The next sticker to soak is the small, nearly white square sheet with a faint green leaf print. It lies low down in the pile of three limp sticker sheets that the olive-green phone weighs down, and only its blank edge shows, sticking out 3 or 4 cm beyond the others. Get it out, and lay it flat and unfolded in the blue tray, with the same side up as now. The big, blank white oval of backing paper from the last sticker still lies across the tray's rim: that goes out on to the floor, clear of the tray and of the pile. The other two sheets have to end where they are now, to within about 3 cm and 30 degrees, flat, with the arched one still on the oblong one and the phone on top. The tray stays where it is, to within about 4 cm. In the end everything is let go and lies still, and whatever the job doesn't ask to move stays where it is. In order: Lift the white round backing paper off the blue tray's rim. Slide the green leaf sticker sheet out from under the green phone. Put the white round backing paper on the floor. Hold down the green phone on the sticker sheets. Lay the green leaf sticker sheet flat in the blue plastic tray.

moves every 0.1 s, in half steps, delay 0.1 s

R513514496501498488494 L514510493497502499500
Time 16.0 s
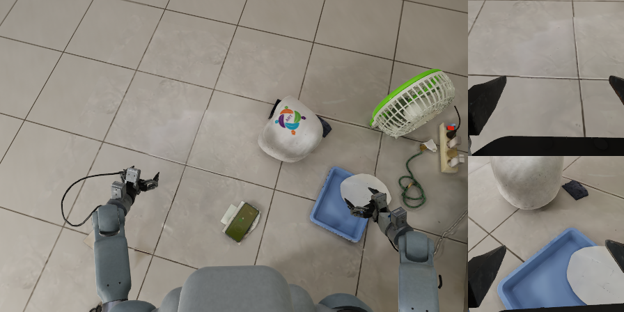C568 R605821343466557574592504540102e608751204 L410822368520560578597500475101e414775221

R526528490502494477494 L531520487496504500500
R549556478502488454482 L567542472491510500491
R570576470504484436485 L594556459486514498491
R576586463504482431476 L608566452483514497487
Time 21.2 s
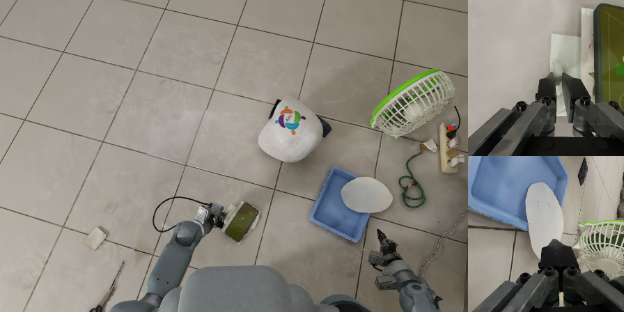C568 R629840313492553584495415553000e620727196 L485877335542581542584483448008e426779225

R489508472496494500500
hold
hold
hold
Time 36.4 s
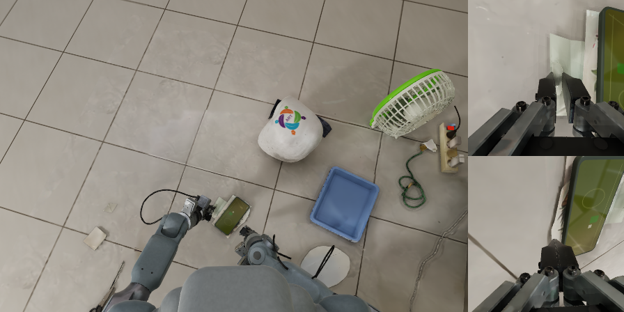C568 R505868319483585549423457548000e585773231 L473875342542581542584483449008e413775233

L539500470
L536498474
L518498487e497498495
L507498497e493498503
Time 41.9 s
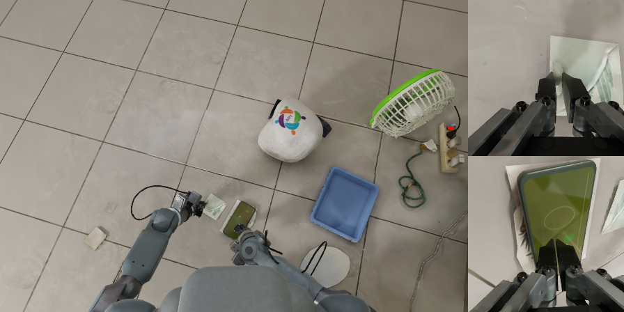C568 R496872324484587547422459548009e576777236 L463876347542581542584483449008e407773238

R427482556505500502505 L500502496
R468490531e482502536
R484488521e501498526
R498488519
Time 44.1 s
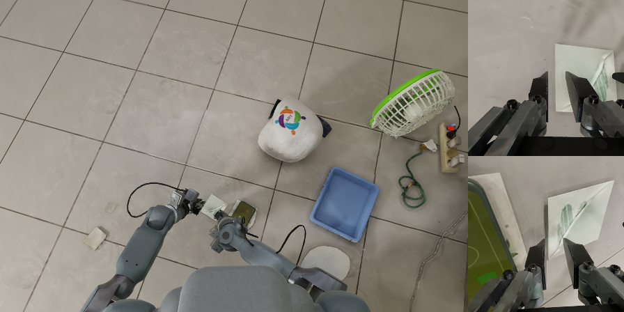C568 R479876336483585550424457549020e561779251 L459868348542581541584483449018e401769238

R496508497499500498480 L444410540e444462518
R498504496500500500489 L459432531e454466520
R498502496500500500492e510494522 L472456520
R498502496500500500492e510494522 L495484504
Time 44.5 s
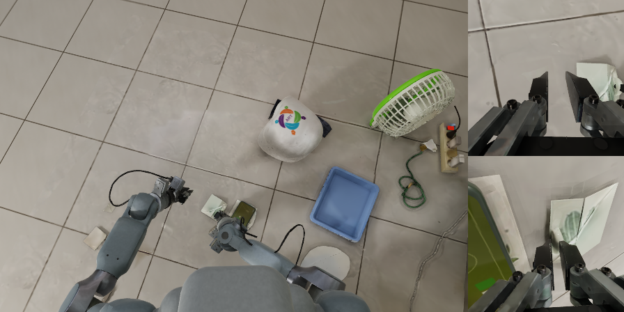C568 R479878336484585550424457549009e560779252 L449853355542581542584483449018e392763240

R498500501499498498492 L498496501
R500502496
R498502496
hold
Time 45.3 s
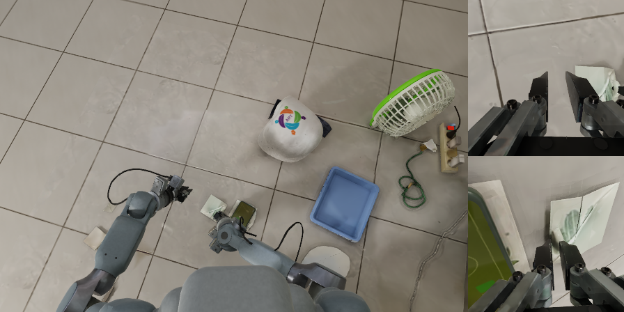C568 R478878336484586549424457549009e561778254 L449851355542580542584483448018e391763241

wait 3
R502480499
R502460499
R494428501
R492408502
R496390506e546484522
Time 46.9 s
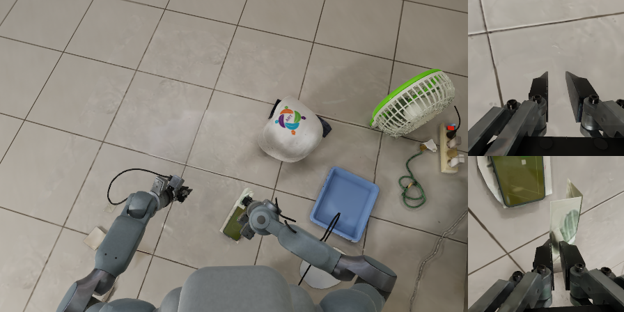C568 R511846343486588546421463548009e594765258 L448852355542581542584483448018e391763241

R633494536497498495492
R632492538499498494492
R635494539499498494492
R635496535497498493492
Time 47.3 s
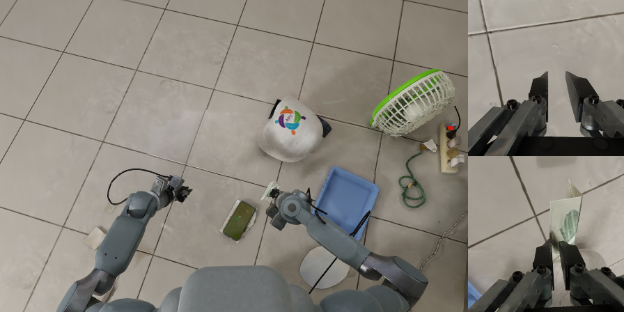C568 R538845350488589544418466547009e608755256 L448852355542581542584483448018e391763241

R636496536497498493492
R635496539499498494492
R638498537499498494492
R634508519497498495492
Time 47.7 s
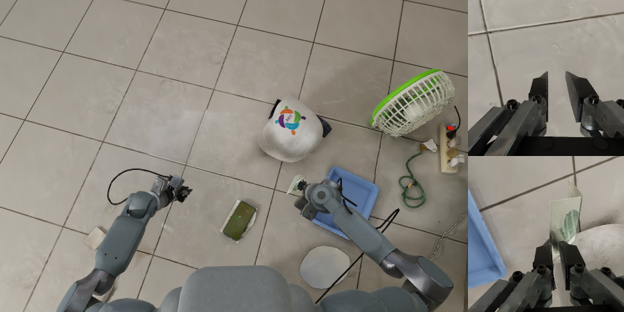C568 R564845356491590542416471545009e618745254 L448852355542581542584483448018e391763241

R630516506497500495492e524472481
R615534480e519480471
R602548462
R591552449
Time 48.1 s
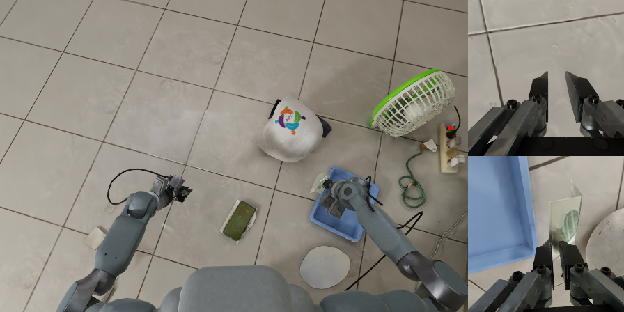C568 R588849357493591542415473545009e623739251 L448852355542581542584483448018e391763241

R587546451
R579544453
R577544453
R571552459
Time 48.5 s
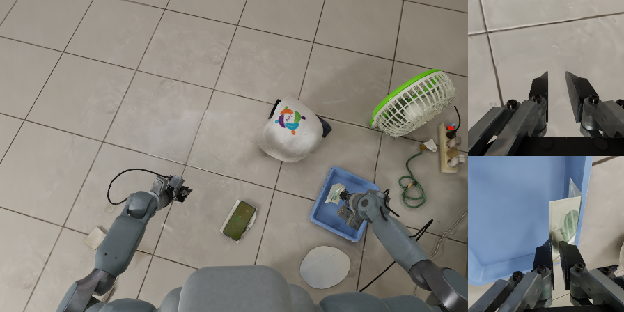C568 R603856349493591541415473545009e626735246 L448852355542581542584483448018e391763241

R568560461
R555564467
R543566470
R528558480
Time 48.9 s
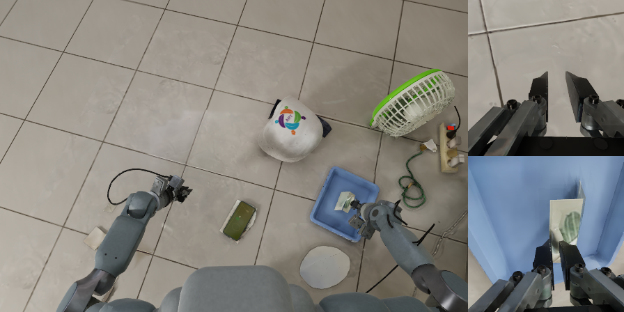C568 R617868342493591541415473545009e625737245 L448852355542581542584483448018e391763241

R520550486
R509526496
R504508498
hold
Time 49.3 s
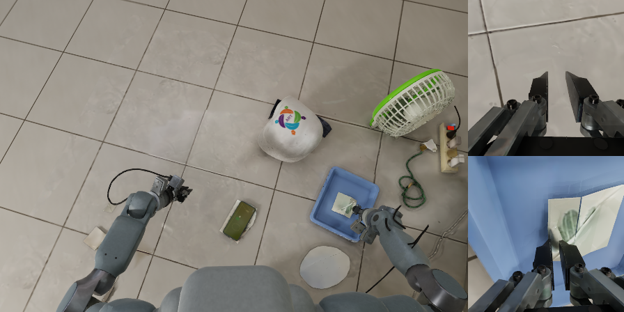C568 R620876339493591540415474545009e622741246 L448852355542581542584483448018e391763241

hold
hold
hold
R498498501500500500514
R498498501500500500512
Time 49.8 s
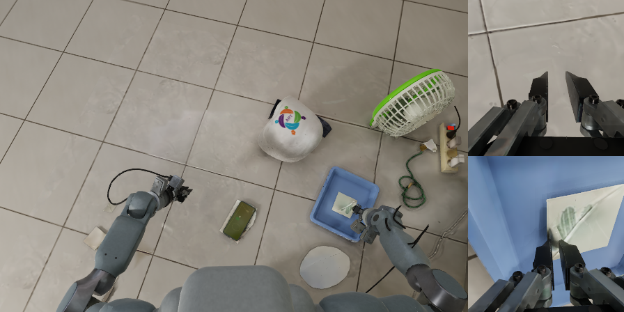C568 R621876339494591541415474545009e622741246 L448852355542581542584483448018e391763241

R502478499500500500510
R507460497
R516424492
R518400487
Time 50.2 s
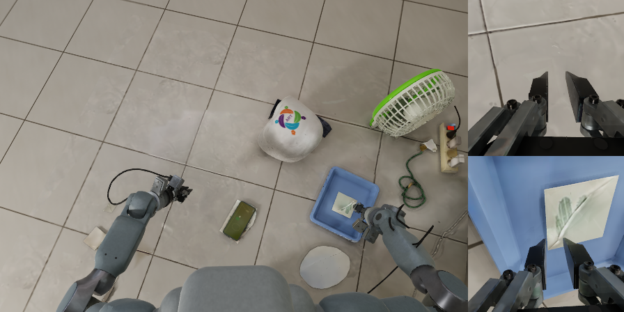C568 R622870339494591541415474546020e625737245 L448852355542581542584483448018e391763241

R515412490
R505438491
R496472491
R500492496
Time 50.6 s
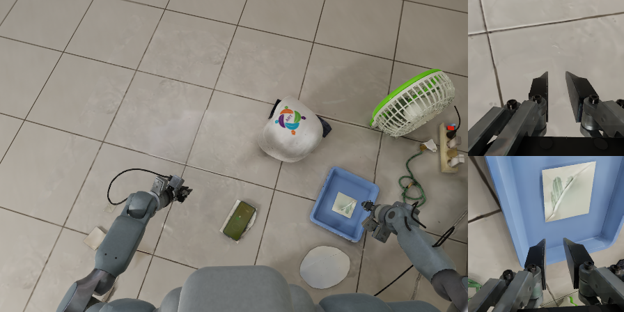C568 R625855338494591541415474546020e631724241 L448852355542581542584483448018e391763241

R497502495
R497502495
R498502496
R498502496
hold
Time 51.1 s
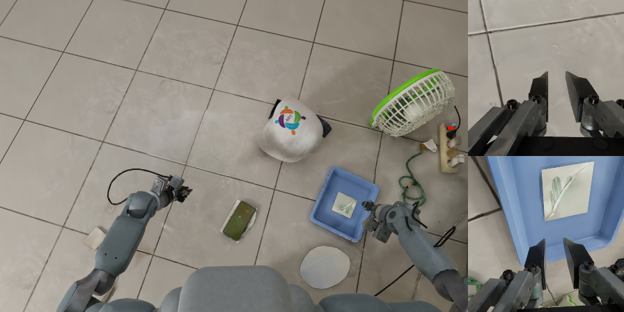C568 R625854338494591541415474545020e632723241 L448852355542581542584483448018e391763241

hold
hold
hold
hold
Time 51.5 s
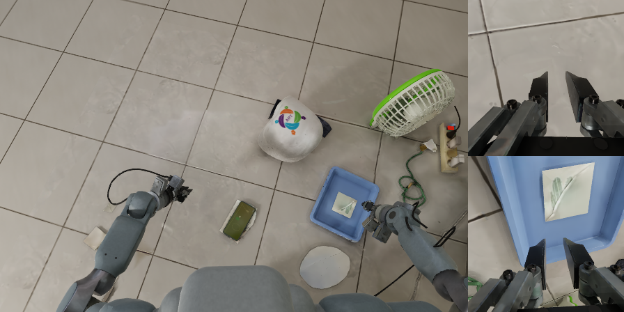C568 R625854338494591541415474545020e632723241 L448852355542581542584483448018e391763241

hold
hold
hold
hold
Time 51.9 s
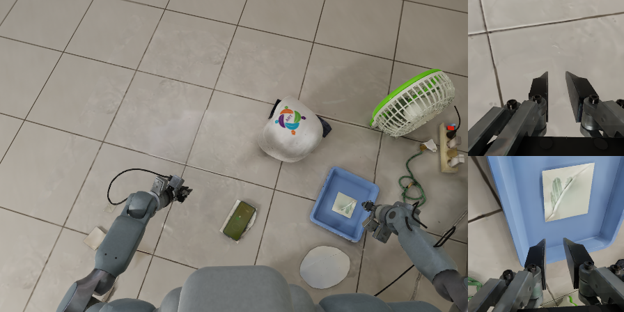C568 R625854337494591541415474545020e632723241 L448852355542581542584483448018e391763241

hold
hold
hold
hold
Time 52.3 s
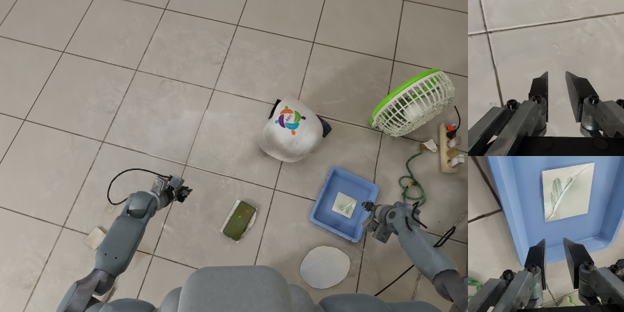C568 R625854337494591541415474545020e632723241 L448852355542581542584483448019e391763241

done
